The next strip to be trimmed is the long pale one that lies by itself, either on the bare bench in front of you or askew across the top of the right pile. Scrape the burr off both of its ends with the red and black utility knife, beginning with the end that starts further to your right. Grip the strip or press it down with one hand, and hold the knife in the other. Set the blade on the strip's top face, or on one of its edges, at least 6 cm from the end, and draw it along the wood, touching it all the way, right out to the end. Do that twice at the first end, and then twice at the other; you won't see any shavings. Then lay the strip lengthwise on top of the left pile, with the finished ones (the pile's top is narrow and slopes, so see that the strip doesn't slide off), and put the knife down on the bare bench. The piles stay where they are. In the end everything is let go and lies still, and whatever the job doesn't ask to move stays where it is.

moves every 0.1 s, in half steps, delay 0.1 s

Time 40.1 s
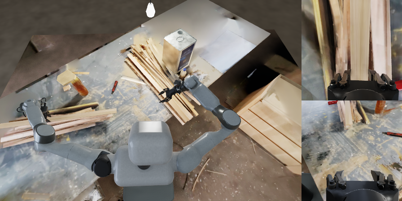C562 R516769399430571495493501600070e616704324 L286798365486599507515509402043e358702298

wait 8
L500508502
L500516502
L500528502
L499534504500500498490
L500526502
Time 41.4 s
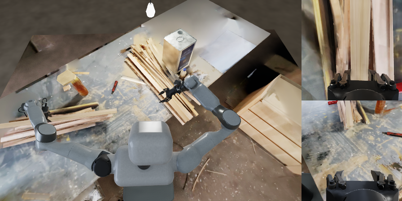C562 R516769399430571495493501600070e616704324 L286802366487599508515510402043e358703300

L498516500
L500506500502500500520
L500502500500500500520
L498502498500500500518
L499502496500500500505
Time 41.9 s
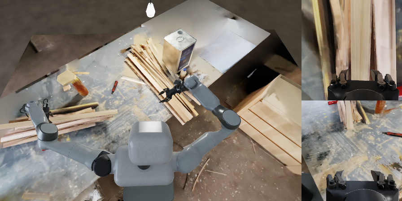C562 R516769399430571495493501600070e616704324 L285804366487599508515510402061e358705301

hold
L501504496
L501504496
L499502496
L499502496
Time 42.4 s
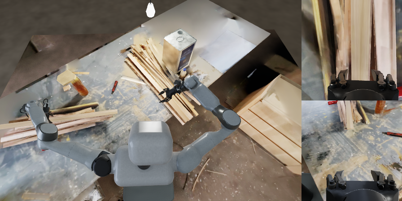C562 R516769399430571495493501600070e616704324 L286804366487599509515511402062e358704301

L499502496
L499502496
L499502496
L499502496
L499502496
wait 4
L502490498
L502480498
L509452494
